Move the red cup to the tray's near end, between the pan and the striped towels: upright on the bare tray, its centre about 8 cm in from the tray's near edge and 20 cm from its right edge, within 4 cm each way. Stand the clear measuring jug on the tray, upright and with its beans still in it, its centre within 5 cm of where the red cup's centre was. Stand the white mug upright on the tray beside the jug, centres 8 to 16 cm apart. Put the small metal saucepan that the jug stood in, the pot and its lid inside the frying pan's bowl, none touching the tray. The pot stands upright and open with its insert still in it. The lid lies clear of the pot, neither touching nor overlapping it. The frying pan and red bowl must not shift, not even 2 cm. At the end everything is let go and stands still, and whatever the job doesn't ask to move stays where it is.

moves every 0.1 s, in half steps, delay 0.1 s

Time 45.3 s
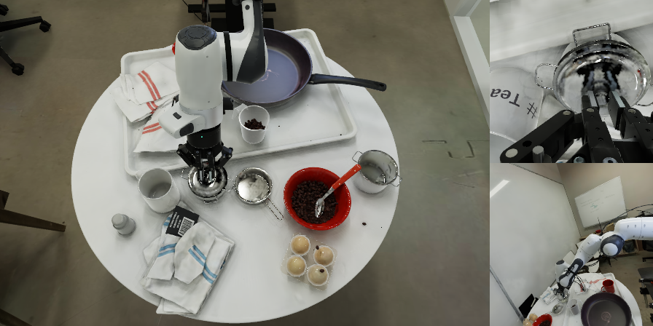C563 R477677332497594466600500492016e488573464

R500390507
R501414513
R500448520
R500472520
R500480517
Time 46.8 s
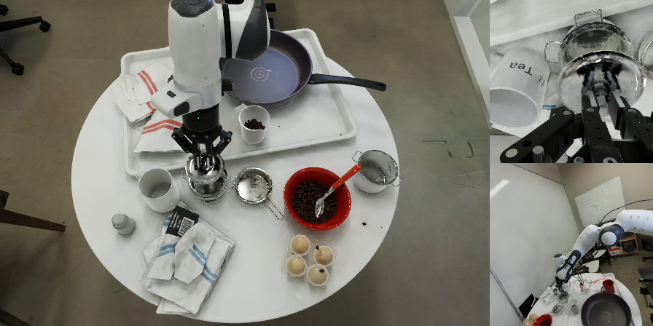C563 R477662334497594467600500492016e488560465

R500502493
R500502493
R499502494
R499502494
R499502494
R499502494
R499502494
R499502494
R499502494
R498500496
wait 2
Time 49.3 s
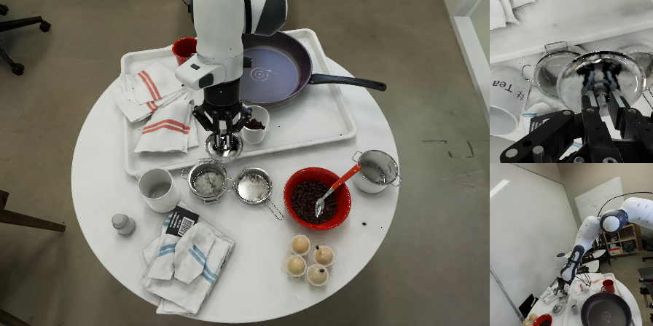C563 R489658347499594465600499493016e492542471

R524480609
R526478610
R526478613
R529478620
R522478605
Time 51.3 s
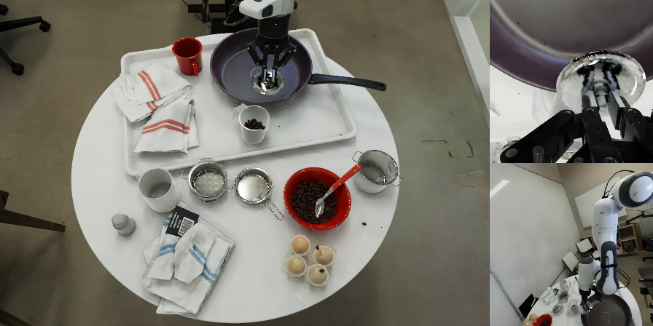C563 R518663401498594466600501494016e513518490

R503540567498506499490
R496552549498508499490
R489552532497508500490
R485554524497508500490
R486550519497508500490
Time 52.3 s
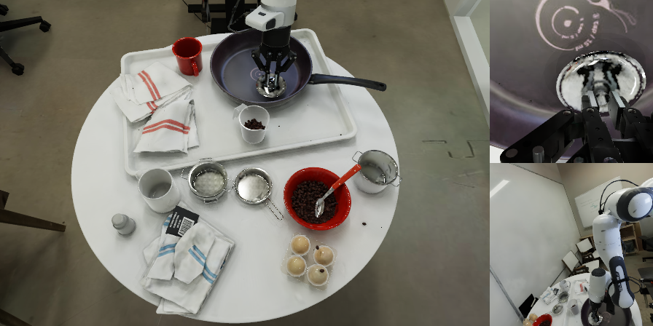C563 R521680412498595467600501495016e520528484

R486514502496506499490
R488516503498508499490
R488516503498508499490
R488512503498508499490
R486506502497508498490
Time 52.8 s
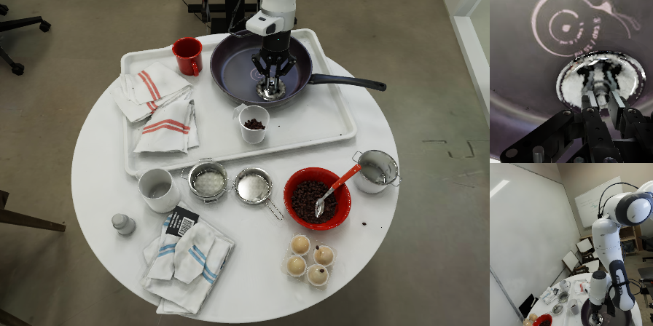C563 R521684412498594467600501495016e521531482

R485500504497508498490
R484498505498508499490
R484498505498508499490
R484498505498508499490
R487498508
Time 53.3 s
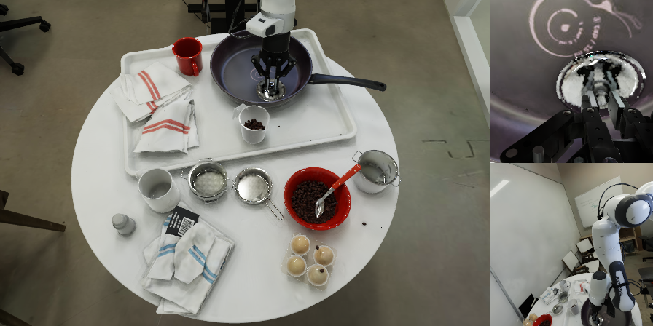C563 R521685411498594466600500493016e521532482

R490498507
R493498510
R497498508
R500498507
R500498507
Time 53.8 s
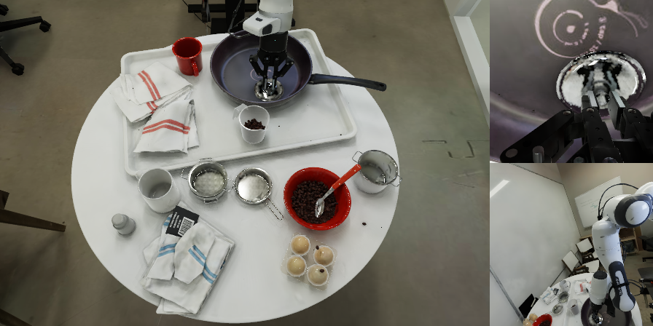C563 R519684411497594466600500491016e521532481

R501498506
R501498506
R501498506
R501498506502498501514
R500498503502498501513
R502498501502498501513
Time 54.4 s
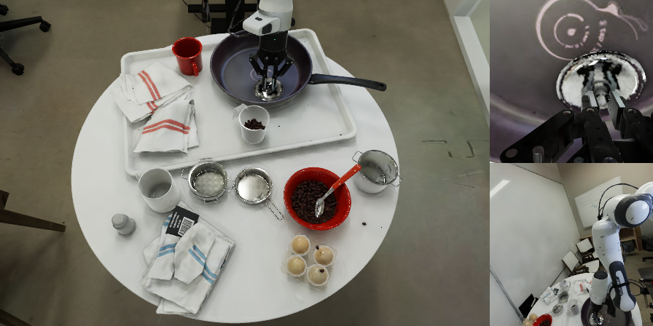C563 R519685412497594466600500491019e521532481

R500498500502498501506
R500496497
R500496497
R500496497
R500496497
R501496496
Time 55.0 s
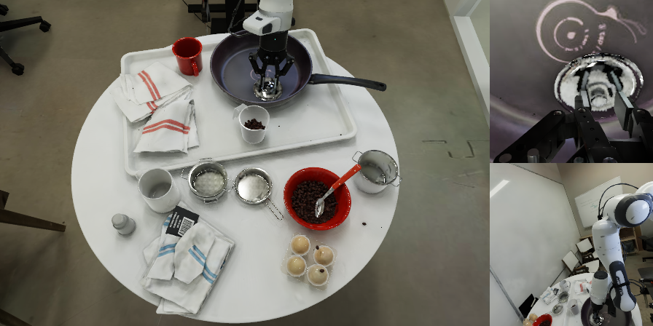C563 R519685413497594467600500491029e521532482

R501498496
R500498497
R497460490499496502500
R493420485500494503500
R478394452503484507500
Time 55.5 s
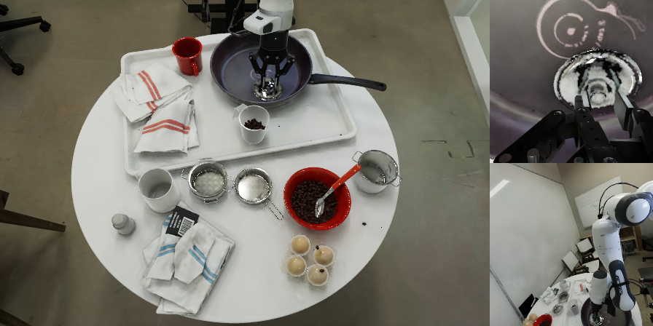C563 R520683412497594466600500492029e520530483

R464380424505476511500
R455400413506474512500
R451428405505474511500
R454456407506476509500
R471484427505480506500
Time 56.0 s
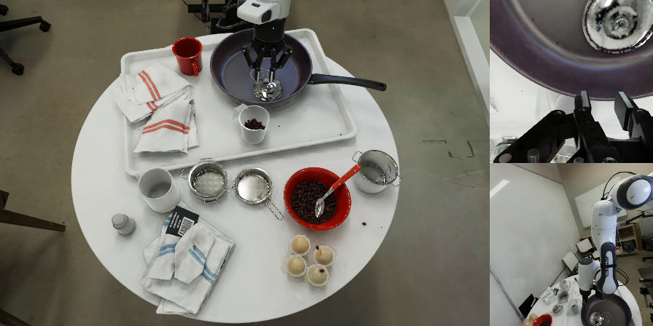C563 R513664399495595469600507506029e511519489

R475496425504482505500
R478500418503480507500
R475500405504478508500
R478508418503482507500
R476512411503482507500
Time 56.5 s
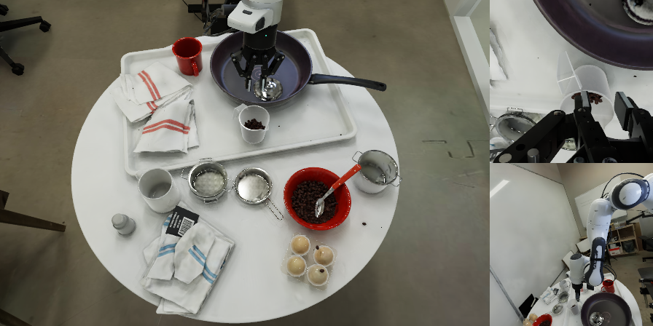C563 R507658387495596471598511518029e503520486

R474516407503482507500
R471516397504480508500
R477518409503482507500
R475522405503482507500
R475526402503480507500
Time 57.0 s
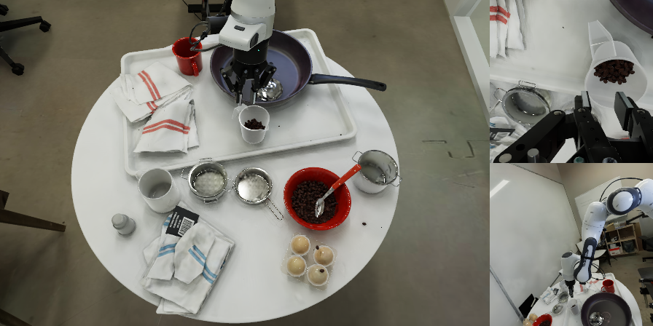C563 R501656373493596473594515530029e498525482

R472526393503480507500
R477528406501484506500
R473534404501484506500
R473542401503482507500
R474546397503480507500
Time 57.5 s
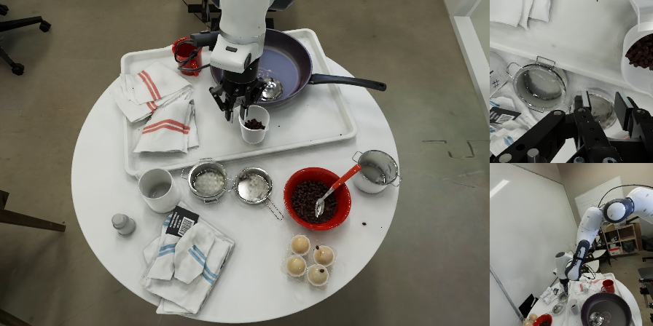C563 R495656360492597475590518540029e495533476

R478544405501482506500
R483556418501484506500
R488564432501486506500
R492568443499488504500
R495564449499490504500
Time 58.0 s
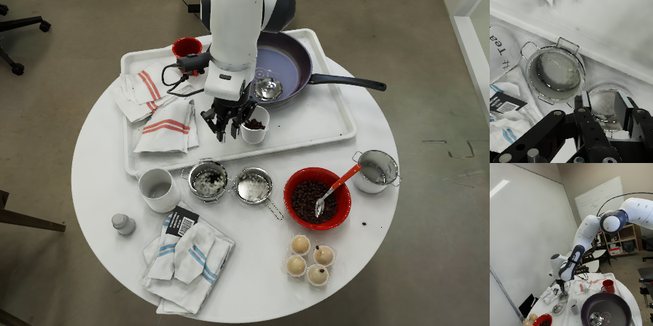C563 R490660349490597477584520550029e492545470

R496558458499492502500
R497550460499494502500
R497544466
R496542468499496502500
R500542470499494502500
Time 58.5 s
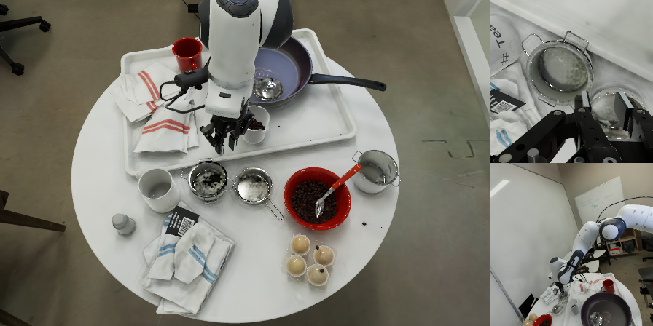C563 R489665345490597478581521554029e492553467

R498542472499494502500
R500538476
R501534478
R501530481
R503528485
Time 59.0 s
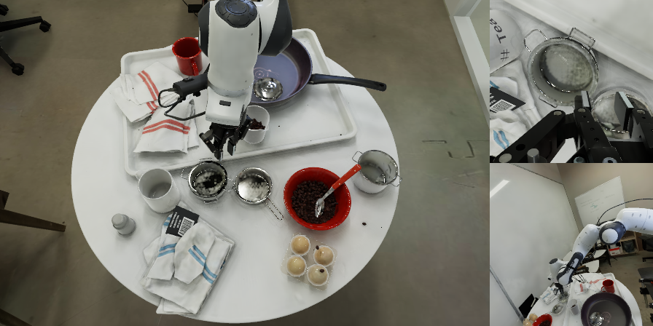C563 R489667343490597478580521556029e492557466

R502526487
R504526488
R503524490
R501518491
R500508493
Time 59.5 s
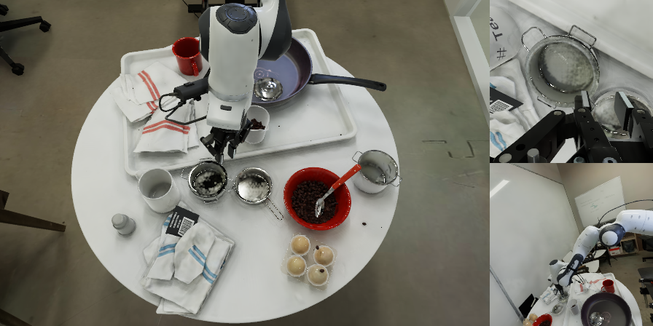C563 R489670342490597478579521557029e491560465

R501500496
R502496497
R501494498
R502496501
hold
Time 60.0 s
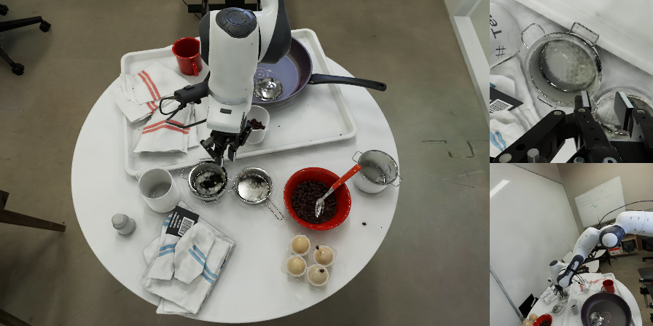C563 R489671341490597477579522557029e491562465

R500500503
R500500503
R500500503
R500500503
R500500503
